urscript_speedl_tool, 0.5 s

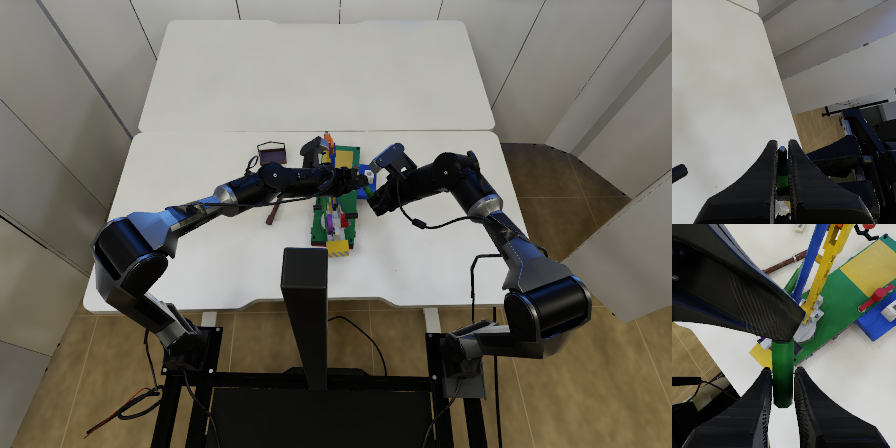R 101 702 467, -53 81 27, 63 17 76, 13. L 68 679 496, 82 44 35, 54 -79 -28, 5. Camera 968, 2 87 50, 100 -2 0

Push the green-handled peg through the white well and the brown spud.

speedl(in_tool([-0.002, 0.001, -0.045, 0.00, 0.00, 0.00]), a=5) # right
rq_move(189) # right
speedl(in_tool([-0.002, -0.001, 0.002, 0.00, -0.01, -0.02]), a=5) # left
rq_move(255) # left
